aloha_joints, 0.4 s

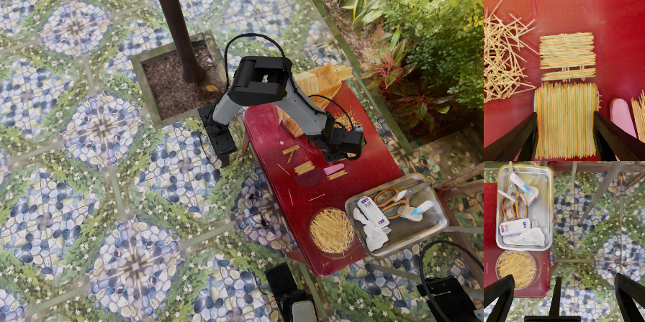R joints -12 78 98 -85 -5 -12, 276 -353 308, 44 0 -90, 1 -100 1, 98. L joints -40 110 64 -18 -15 -27, 360 69 32, 50 -8 -86, -16 -99 -1, 54. Camera -49 -45 876, 10 23 -97, 92 -39 0
[-0.693, 1.916, 1.124, -0.309, -0.268, -0.467, 0.55, -0.210, 1.360, 1.716, -1.480, -0.094, -0.205, 1.00]

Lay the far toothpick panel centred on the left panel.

[-0.698, 1.933, 1.123, -0.310, -0.248, -0.469, 0.51, -0.210, 1.360, 1.716, -1.480, -0.094, -0.205, 1.00]
